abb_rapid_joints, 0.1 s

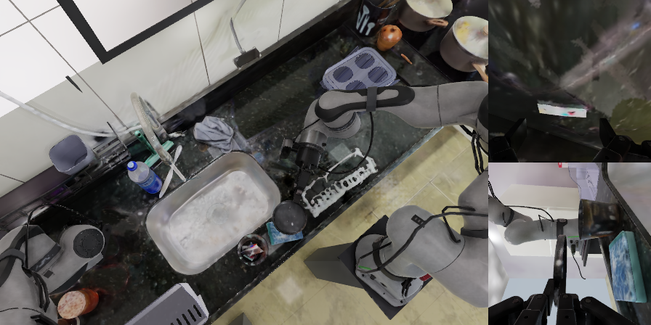R joints 99 -69 -122 -129 1 98 -39, 299 -196 125, -56 82 -3, 2 -3 -100, 10. L joints 18 37 -6 -111 99 157 55, 666 471 35, 45 45 -77, -72 70 -1, 83. Camera 254 44 1027, 25 -19 -95, -61 -80 0
T_ROB_R: MoveAbsJ [99.3,-69.3,-122.3,-128.5,1.1,97.7,-38.6], vmax, fine, tool0;
T_ROB_R: g_MoveTo 9.6;
T_ROB_L: MoveAbsJ [18.0,36.5,-6.1,-111.3,98.9,156.9,55.2], vmax, fine, tool0;
T_ROB_L: g_MoveTo 83.3;

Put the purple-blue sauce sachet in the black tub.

T_ROB_R: g_MoveTo 0.1;
T_ROB_L: MoveAbsJ [18.5,38.5,-5.5,-108.7,97.2,158.4,59.2], vmax, fine, tool0;
T_ROB_L: g_MoveTo 83.5;
